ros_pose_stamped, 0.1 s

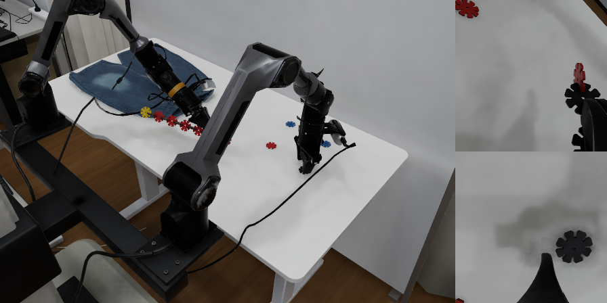R 417 -321 33, -2 1 -100, -66 -75 0, 49. L 279 -87 111, 7 -83 -56, -74 -42 53, 2. Camera -344 -717 794, 56 51 -66, 67 -74 0
right_pose: {position: {x: 0.4175, y: -0.3211, z: 0.0329}, orientation: {x: -0.937, y: 0.350, z: 0.010, w: 0.002}}
right_gripper: {position: 0.0495}
left_pose: {position: {x: 0.2790, y: -0.0869, z: 0.1114}, orientation: {x: 0.815, y: -0.341, z: 0.219, w: 0.414}}
left_gripper: {position: 0.0016}

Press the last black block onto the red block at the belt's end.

right_pose: {position: {x: 0.4158, y: -0.3185, z: 0.0190}, orientation: {x: -0.939, y: 0.343, z: 0.002, w: -0.001}}
right_gripper: {position: 0.0499}
left_pose: {position: {x: 0.2790, y: -0.0875, z: 0.1119}, orientation: {x: 0.814, y: -0.340, z: 0.219, w: 0.416}}
left_gripper: {position: 0.0000}
